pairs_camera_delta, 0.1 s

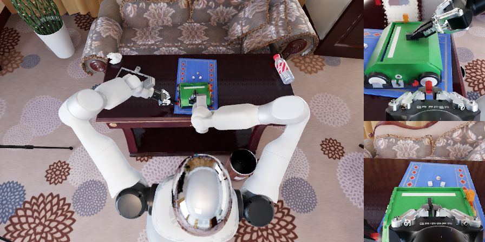R 75 -157 1178, -7 -52 85, 100 -6 4, 8. L -33 -102 1201, 74 26 62, 7 89 -45, 14. Camera 1054, 1 -46 -89

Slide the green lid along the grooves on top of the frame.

R: position x=+0 y=-6 z=+3 rotation rx=-0.1 ry=+0.1 rz=+0.0 grip=-4 | L: position x=+0 y=+0 z=+0 rotation rx=-0.1 ry=-0.1 rz=+0.0 grip=-14
